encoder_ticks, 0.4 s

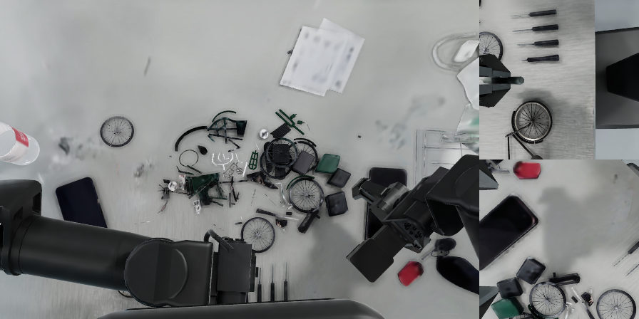R joints -115 -63 168 -140 13 32 38, 210 -280 89, 0 0 -100, 72 69 0, 106. L joints -40 29 -101 -123 -62 6 -90, 124 -10 63, 3 0 -100, 7 100 0, 9. Camera 153 4 854, 21 -4 -98, -1 -100 4
741,1327,3955,453,2193,2411,2475,106,1598,2374,903,644,1346,2120,1023,9

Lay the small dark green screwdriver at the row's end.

741,1327,3955,453,2193,2411,2475,106,1649,2340,843,694,1299,2192,1054,0
